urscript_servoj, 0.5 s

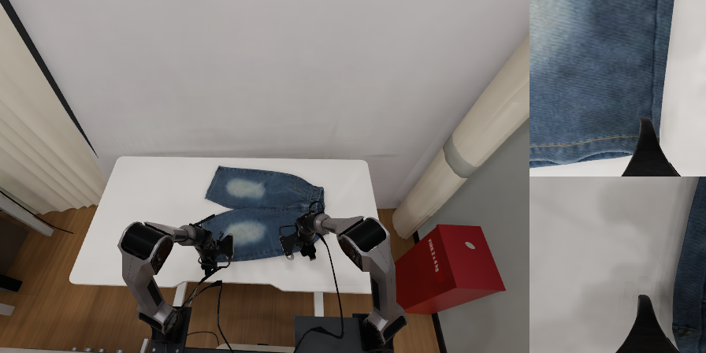R joints 35 118 -60 -1 37 -75, 270 -116 41, -2 -1 -100, 93 35 -3, 43. L joints -22 104 -33 1 23 60, 212 221 43, -1 0 -100, -99 -12 1, 43. Camera -106 -8 1071, 56 4 -83, 4 -100 -2
servoj([0.6073, 2.0673, -1.0448, -0.0119, 0.6384, -1.3073]) # right
rq_move(145) # right
servoj([-0.3883, 1.8225, -0.5781, 0.0170, 0.4012, 1.0439]) # left
rq_move(145) # left

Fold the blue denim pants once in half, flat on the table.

servoj([0.6067, 2.0779, -1.0620, -0.0225, 0.6430, -1.3113]) # right
rq_move(147) # right
servoj([-0.3942, 1.8391, -0.5921, 0.0222, 0.4052, 1.0316]) # left
rq_move(147) # left
